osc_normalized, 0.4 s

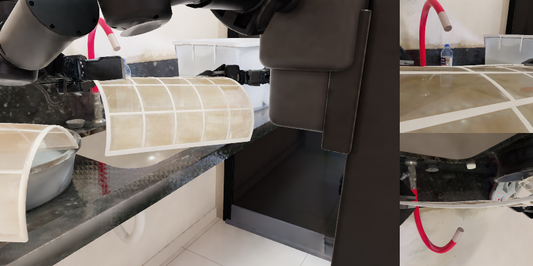R 334 -67 178, 72 70 0, 7 -8 99, 4. L 413 299 213, 50 -84 -22, -18 15 -97, 6. Camera -268 811 328, 54 -78 -30, -82 -57 0

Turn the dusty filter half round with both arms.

[0.111, 0.087, -0.026, 0.001, 0.041, -0.027, 0.98, -0.051, 0.111, -0.012, 0.015, 0.037, 0.122, 1.00]
